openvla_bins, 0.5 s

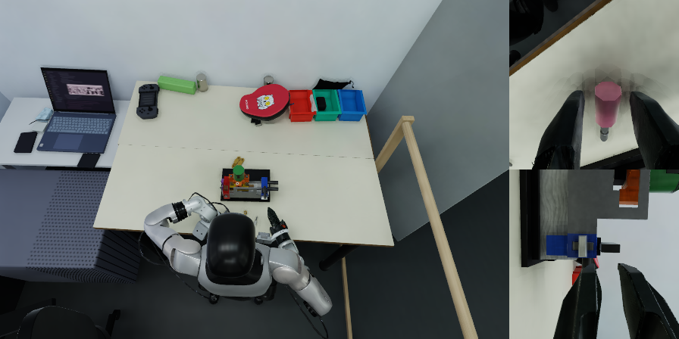R 56 157 1085, -41 -81 43, -1 -47 -88, 16. L -152 210 1144, 6 37 93, -80 -54 27, 32. Camera 1126, 2 -48 -88

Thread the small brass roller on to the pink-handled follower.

128 128 128 128 128 128 45 128 128 128 127 128 128 0
